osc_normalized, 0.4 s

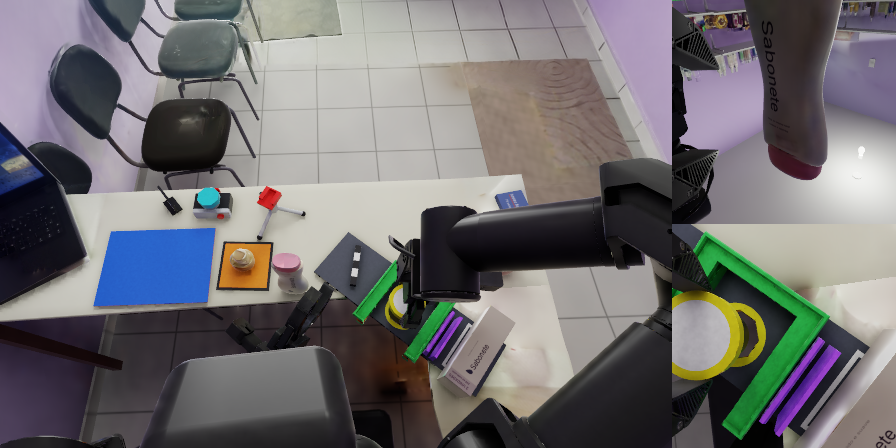R 308 -227 83, -2 5 -100, -100 10 2, 76. L 329 -55 132, 67 -55 50, -39 31 87, 72. Camera 81 -72 919, 45 -2 -89, -4 -100 0

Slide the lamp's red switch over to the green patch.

[-0.005, -0.003, -0.077, 0.004, 0.002, 0.004, 0.32, 0.000, 0.000, 0.000, 0.000, 0.000, 0.000, -0.39]
